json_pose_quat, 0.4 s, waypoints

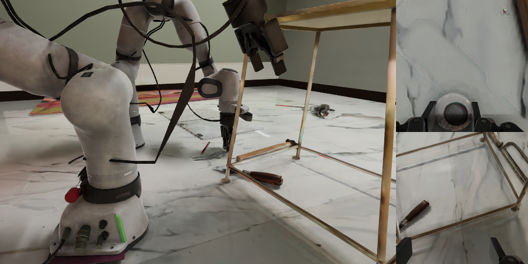R 352 -358 395, 47 2 -88, 0 -100 -3, 88. L 446 137 18, 1 0 -100, 0 -100 0, 44. Camera 82 -837 431, 21 93 -31, 97 -22 0
{"right": {"position": [0.352, -0.358, 0.395], "rotation": [0.013, -0.970, 0.001, -0.244], "gripper": 0.088}, "left": {"position": [0.446, 0.137, 0.018], "rotation": [0.002, 1.000, 0.002, 0.005], "gripper": 0.044}}

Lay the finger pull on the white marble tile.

{"left": {"position": [0.465, 0.192, 0.108], "rotation": [0.001, 1.000, -0.001, 0.001], "gripper": 0.004}}
